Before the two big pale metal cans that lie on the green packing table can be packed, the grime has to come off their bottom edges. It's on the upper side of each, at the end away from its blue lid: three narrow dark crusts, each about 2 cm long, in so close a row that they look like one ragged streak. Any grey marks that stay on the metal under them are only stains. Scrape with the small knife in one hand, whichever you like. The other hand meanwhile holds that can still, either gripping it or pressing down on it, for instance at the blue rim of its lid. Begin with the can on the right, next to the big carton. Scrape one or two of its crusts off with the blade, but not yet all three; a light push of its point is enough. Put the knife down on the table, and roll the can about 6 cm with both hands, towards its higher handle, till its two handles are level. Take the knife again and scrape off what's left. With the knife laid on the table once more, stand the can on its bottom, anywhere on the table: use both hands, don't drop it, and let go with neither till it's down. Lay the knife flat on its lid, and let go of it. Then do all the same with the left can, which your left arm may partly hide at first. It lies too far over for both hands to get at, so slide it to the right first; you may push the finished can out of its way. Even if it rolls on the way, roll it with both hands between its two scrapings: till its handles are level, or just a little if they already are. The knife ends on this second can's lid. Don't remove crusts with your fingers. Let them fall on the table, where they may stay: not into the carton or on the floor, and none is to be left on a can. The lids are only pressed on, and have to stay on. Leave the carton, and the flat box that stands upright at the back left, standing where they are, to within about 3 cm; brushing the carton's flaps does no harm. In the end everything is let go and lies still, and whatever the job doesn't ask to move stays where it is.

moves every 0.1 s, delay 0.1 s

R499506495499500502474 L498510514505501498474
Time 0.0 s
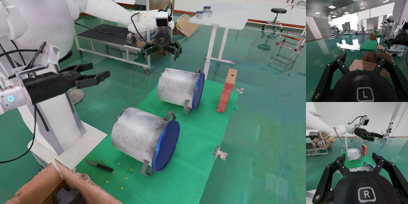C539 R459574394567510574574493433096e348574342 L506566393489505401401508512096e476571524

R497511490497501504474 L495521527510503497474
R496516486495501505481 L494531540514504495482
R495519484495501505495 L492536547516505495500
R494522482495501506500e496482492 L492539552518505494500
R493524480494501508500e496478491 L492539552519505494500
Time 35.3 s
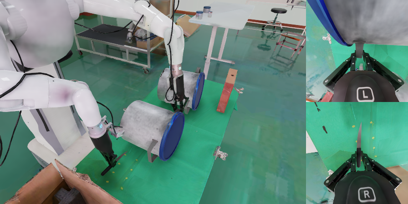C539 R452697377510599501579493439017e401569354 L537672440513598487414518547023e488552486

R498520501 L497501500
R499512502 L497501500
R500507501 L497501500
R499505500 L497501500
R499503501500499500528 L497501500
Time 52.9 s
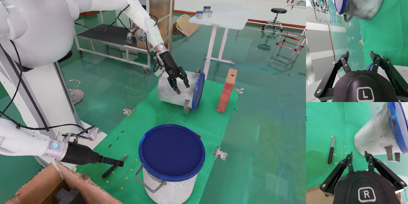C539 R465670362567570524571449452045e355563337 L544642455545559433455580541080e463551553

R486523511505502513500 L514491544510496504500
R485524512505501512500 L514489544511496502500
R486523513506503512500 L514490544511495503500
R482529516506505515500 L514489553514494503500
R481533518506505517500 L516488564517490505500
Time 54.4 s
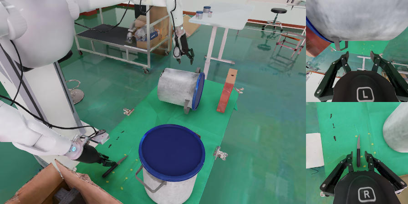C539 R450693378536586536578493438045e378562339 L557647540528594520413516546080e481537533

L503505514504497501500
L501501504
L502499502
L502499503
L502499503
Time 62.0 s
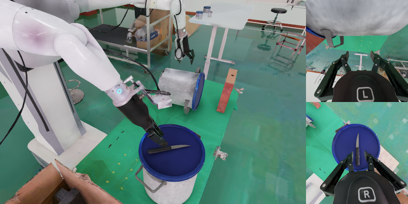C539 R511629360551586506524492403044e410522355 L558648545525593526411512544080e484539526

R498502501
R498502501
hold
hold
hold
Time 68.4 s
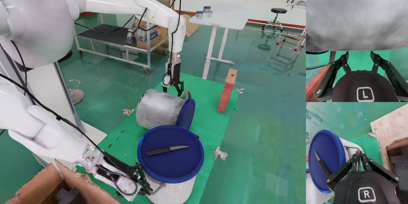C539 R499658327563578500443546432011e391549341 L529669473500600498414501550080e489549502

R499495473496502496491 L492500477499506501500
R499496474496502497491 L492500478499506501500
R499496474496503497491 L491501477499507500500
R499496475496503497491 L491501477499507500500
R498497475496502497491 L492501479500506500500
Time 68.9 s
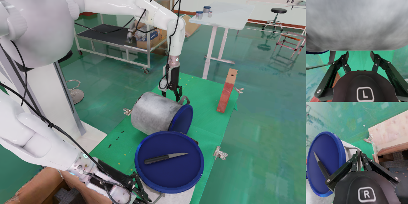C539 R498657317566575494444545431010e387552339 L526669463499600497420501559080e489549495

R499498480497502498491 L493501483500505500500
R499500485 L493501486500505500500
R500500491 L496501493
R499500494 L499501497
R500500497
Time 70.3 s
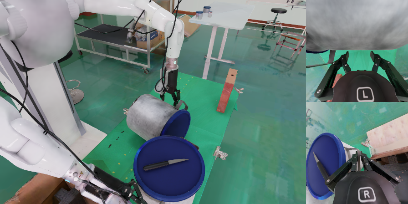C539 R498657311568573491443544431018e385553339 L523667456499600497424501565080e489549492

R499496505 L510478501498500495472
R490484503 L512473497498501492481
R481475504 L514470495498501490500
R482461500493490502514 L513468490498502490500
R487451498487481504514 L513468490498501491500
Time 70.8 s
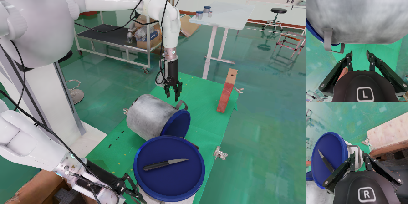C539 R492651313567573492445543429028e381546337 L529654454511599493426513566053e490541501

R506457514485474504509 L511469487498501491500
R520470532484469505500 L511470486499501492500
R530480550483467505505 L510478481499502493500
R534484556483467503505 L509486477499501493500
R528488553484469502500 L507493478499501495500
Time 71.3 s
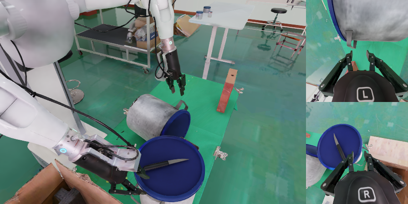C539 R498634324563578502486514402042e385536338 L534641445525596490429525566053e490535502

R522488547486471502500 L507497480499501496500
R515490535489478502500 L505499486
R512492528493485501500 L503500489500501498500
R505497516496491501500 L502500495
R502498507499497500500
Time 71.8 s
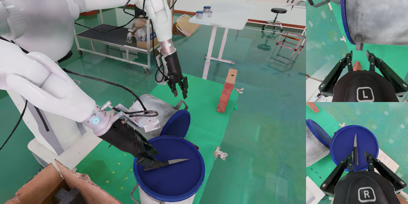C539 R506630342558580510526493404044e397533343 L536639437530595488432530567053e490535497

R500499503
R500499502
hold
R500499502
hold
hold
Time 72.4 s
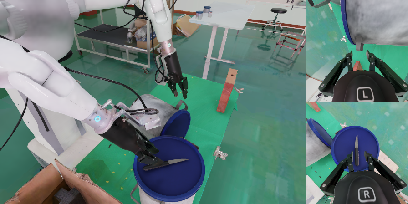C539 R506630342559580510526493404044e397533343 L536639437530595488432530567053e490535496

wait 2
R505510503 L504509499
R509519506 L508519498
R509522508500499501500 L507521497
R508519507 L506517497
R506516506 L505514497
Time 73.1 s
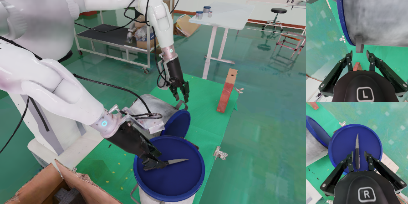C539 R509636343558581510527492404044e401537345 L539646436530595489432530567053e490539495

R505515505 L504513497
R504509502501500499488 L502507498500500500460
R502505502501499499488 L501502499500500500460
R501502501500500500460 L501499499500500500460
R500502501500501500466 L499500499500501500477
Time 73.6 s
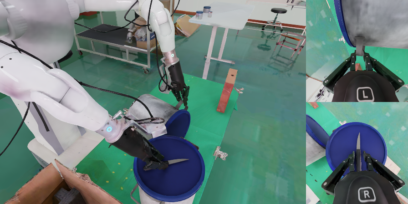C539 R511641344558581511527493404021e403541347 L540650436530595489432530566025e490541494

R501501501500500500480 L499500499500501500477
R500500499500500500484 L500500500500500500477
R500500501501500500484
R501500502501500500484
R500485503500499500490
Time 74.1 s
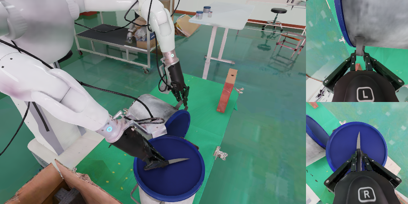C539 R511641344558581511527493404017e403540347 L540650435530595488432530567025e490541493

R498470507
R496470511497495499490
R492481517494492499490
R490487522494492499490
R492484520494492498490
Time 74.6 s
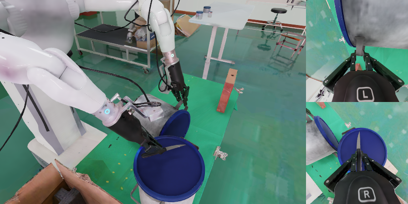C539 R508631355557581513537489408017e399532345 L540650435530595488432530567025e490541493

R490487526490480497490e490493495
R489489532485468496490e492500496
R488496531484466496490
R489500528485466496490
R489501527486467496490
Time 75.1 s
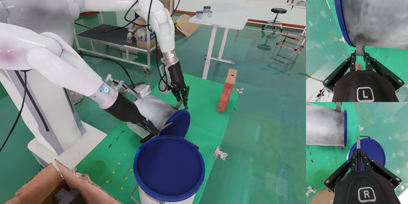C539 R503627369554581521573467440017e396529343 L540650435530595488432530567025e490541493

R490501528487467496490
R490501531487465494490
R489501532488466493490
R488502533489466493490
R489501533490465492490
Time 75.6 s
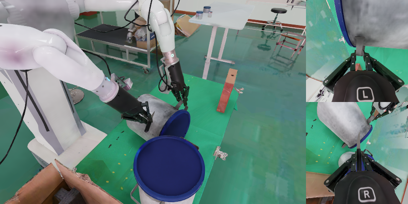C539 R497627384546582533586449507017e398533344 L540650435530595488432530567025e490541493

R489501533491466491490e508516504
R488501533492466491490
R487504536492466490490
R487505541492466489490
R484513546494472491490
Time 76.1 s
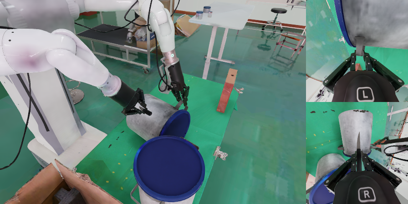C539 R491628401536582545550442564017e402539346 L540650435530595488432530567025e490541493

R483519548495480493490
R487518538497487495490
R492514526498492496490
R497507511499497498490
R499502504
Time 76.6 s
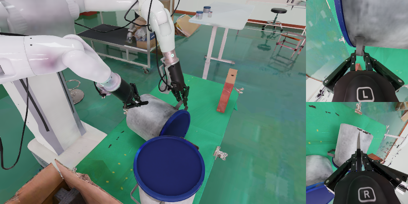C539 R485635420531581549524444579017e404544348 L540650435530595488432530567025e490541493

R502500499
hold
hold
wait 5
R506492511
R513484521
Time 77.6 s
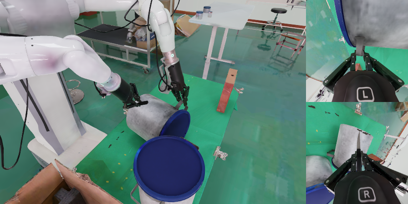C539 R485635421532581549524443579017e405544349 L540650435530595488432530567025e490541493

R518491514
R519503502
R510510500
R501510506
R496507507
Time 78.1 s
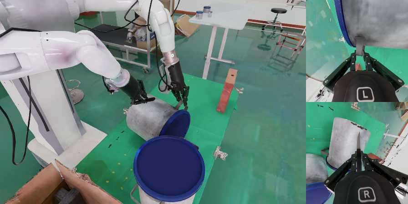C539 R492634425532581549524443579017e411543354 L540650435530595488432530567025e490541493

R495505506
R493504506
R493503504
R491503505
R492502505
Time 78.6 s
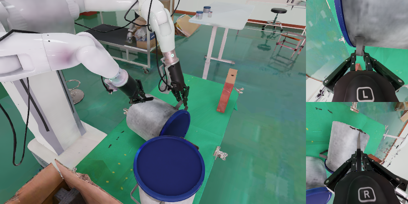C539 R490636429531581549523443579017e411544354 L540650435530595488432530567025e490541493

R494501504
R494500504
R497493498
R499486492
R514484494
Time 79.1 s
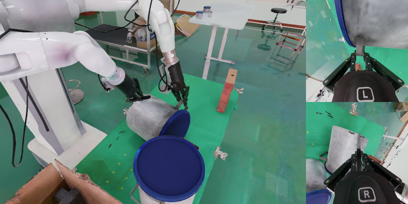C539 R487635431531581549523443579017e411543353 L540650435530595488432530567025e490541493

R528486499
R525497505
R516508506
R505511504
R500507504
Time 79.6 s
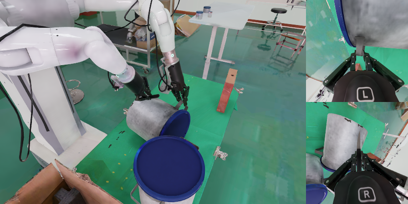C539 R497633430532581549523444579017e416543358 L540650435530595488432530567025e490541493

R496505504
R494504505
R492503505
R493503504
R492503505e498505498
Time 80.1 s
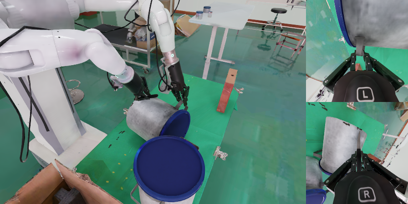C539 R495635433532581549523443579017e416544358 L540650435530595488432530567025e490541493

R492502505e498505498
R493501504
R494501504
R494494501501503502490
R494487499503506503490
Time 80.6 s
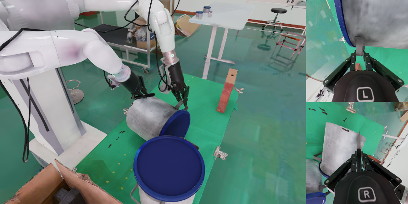C539 R491636436531581549524443579017e414545357 L540650435530595488432530567025e490541493

R497489491506514507490
R499494485508521511490
R500496482509522511490
R500495483509521510490
R499497486507517508490
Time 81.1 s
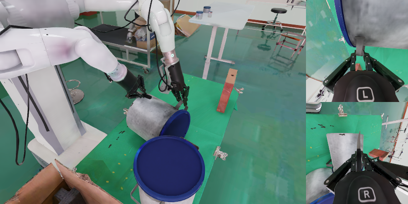C539 R490632431533580550556441558017e411542353 L540650435530595488432530567025e490541493

R500497490505512506490
R500498495502506503490
R500499497
hold
R501500498
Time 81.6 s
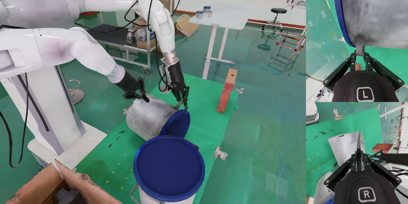C539 R489631429535580550567442546017e408541351 L540650435530595488432530567025e490541493

R501500498
R501500498
R500499498
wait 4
R489507489502503503490
R479514478504506506490
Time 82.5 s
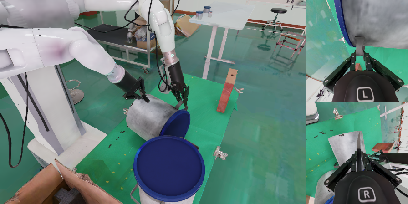C539 R489631427535580549568442545017e407542350 L540650435530595488432530567025e490541493

R468523465506509509490
R461528460507511511490
R460536459508515511490
R463541461508518511490
R465547465508521512490
